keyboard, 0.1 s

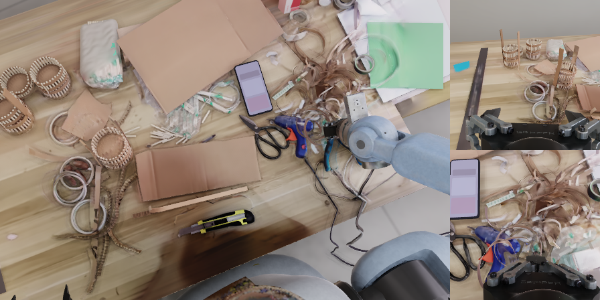R 274 1240 434, -9 90 42, 98 -1 21, 1. L -373 1061 16, -16 59 79, 98 -1 20, 103. Camera 1322, 0 96 28, 100 0 0

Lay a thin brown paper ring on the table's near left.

R> a12 r1 s9 q1 x1
